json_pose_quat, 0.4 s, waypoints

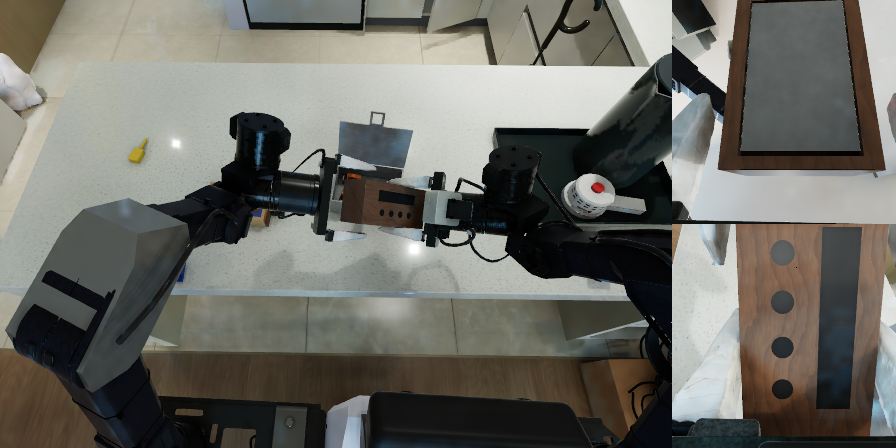R 349 3 180, 21 94 -26, 88 -6 46, 62. L 342 46 203, 2 -98 -21, 87 -8 49, 91. Camera 72 74 691, 43 2 -90, 4 -100 0
{"right": {"position": [0.349, 0.003, 0.180], "rotation": [0.251, -0.477, -0.636, -0.552], "gripper": 0.062}, "left": {"position": [0.342, 0.046, 0.203], "rotation": [0.549, 0.670, 0.395, -0.306], "gripper": 0.091}}

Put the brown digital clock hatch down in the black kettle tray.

{"right": {"position": [0.351, 0.001, 0.179], "rotation": [0.248, -0.478, -0.634, -0.555], "gripper": 0.022}, "left": {"position": [0.343, 0.099, 0.214], "rotation": [0.551, 0.668, 0.400, -0.302]}}
